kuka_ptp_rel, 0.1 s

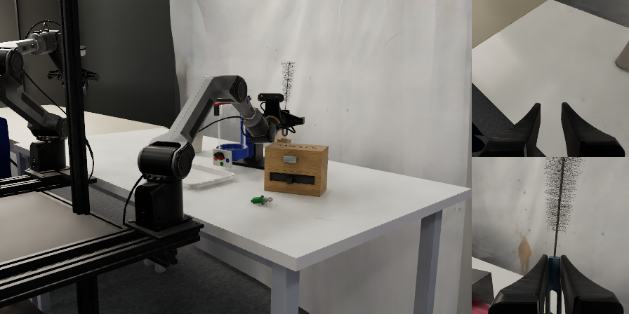R joints 14 146 -103 -7 -46 5, 634 -35 168, 89 44 15, 44 -90 1, 14. L joints 35 34 -37 -1 51 0, 153 417 241, 56 47 -68, 62 -78 -3, 25. Camera -523 -1103 349, 65 73 -20, 75 -66 0

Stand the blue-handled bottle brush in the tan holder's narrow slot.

R: PTP_REL {A1 0.01, A2 0.36, A3 -0.07, A4 0.05, A5 -0.24, A6 -0.06}
R: GRIP(0.0)
L: GRIP(26.0)
